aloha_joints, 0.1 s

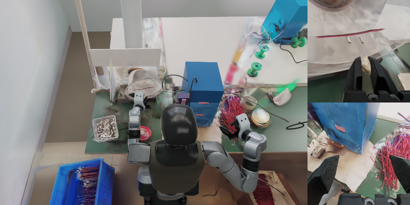R joints 25 -40 -71 -46 33 70 68, 168 -274 182, 75 34 -58, 39 -92 -3, 82. L joints -27 8 8 -9 -6 50 -17, 397 117 86, 88 -29 -38, -26 -96 14, 11. Camera -249 104 1060, 53 -3 -85, -3 -100 2
[-0.478, 0.142, 0.132, -0.158, -0.109, 0.864, -0.292, 0.13, 0.434, -0.703, -1.242, -0.800, 0.575, 1.218, 1.194, 1.00]

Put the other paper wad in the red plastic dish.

[-0.347, 0.373, 0.092, -0.415, -0.187, 1.007, -0.556, 0.08, 0.434, -0.703, -1.242, -0.800, 0.575, 1.218, 1.194, 1.00]
